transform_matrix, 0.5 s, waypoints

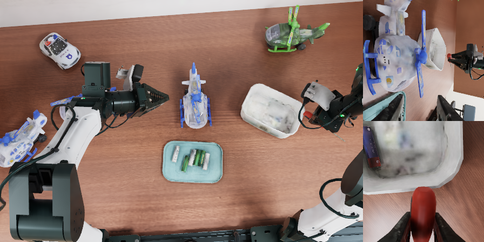R 320 -370 76, 13 22 -97, 77 -63 -4, 19. L 374 67 156, 20 -87 -44, -3 -46 89, 27. Camera 54 33 900, 32 -2 -95, -6 -100 0
right matrix: 0.620 0.774 0.126 0.320 0.743 -0.631 0.224 -0.370 0.253 -0.045 -0.966 0.076; gripper: 0.019
left matrix: 0.979 -0.034 0.202 0.374 0.165 -0.458 -0.873 0.067 0.122 0.888 -0.443 0.156; gripper: 0.027

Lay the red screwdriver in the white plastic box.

right matrix: 0.765 0.615 0.192 0.390 0.593 -0.788 0.165 -0.254 0.252 -0.012 -0.968 0.101; gripper: 0.015
left matrix: 0.979 -0.034 0.202 0.374 0.165 -0.458 -0.874 0.067 0.122 0.888 -0.443 0.156; gripper: 0.029
